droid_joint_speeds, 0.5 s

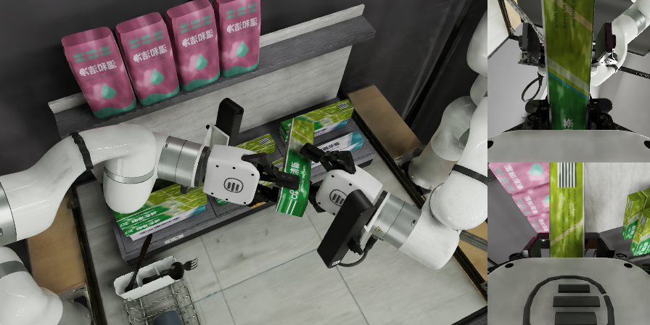R joints 4 -3 31 56 -89 92 51, -9 -46 418, 86 50 0, -15 25 -96, 73. L joints 20 -21 -12 45 -107 49 12, -61 4 440, -59 -80 -12, 15 -25 96, 34. Camera -322 210 1070, 47 -21 -86, -40 -92 1

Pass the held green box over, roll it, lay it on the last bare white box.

[0.00, 0.00, 0.00, 0.00, 0.00, 0.00, -0.01, 0.71, 0.00, 0.00, -0.01, 0.01, 0.00, -0.01, -0.01, 0.74]
